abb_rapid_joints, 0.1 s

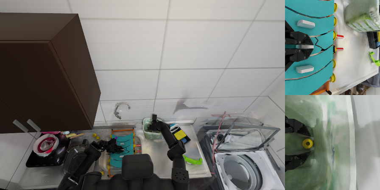R joints -57 -16 44 -49 -86 55 -43, 614 -156 50, 35 3 -94, -9 -99 -7, 38. L joints -6 44 -20 -105 2 18 -66, 378 144 80, 6 -71 -70, -100 -8 -1, 8. Camera -107 -14 1352, 70 -3 -72, -1 -100 3
T_ROB_R: MoveAbsJ [-56.6,-16.3,44.1,-49.5,-86.5,54.8,-43.4], vmax, fine, tool0;
T_ROB_R: g_MoveTo 38.1;
T_ROB_L: MoveAbsJ [-5.9,44.3,-20.2,-104.6,1.5,17.6,-65.9], vmax, fine, tool0;
T_ROB_L: g_MoveTo 8.2;

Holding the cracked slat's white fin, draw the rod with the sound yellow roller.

T_ROB_R: MoveAbsJ [-56.2,-17.3,42.4,-52.7,-89.4,56.6,-48.0], vmax, fine, tool0;
T_ROB_R: g_MoveTo 39.6;
T_ROB_L: g_MoveTo 0.0;
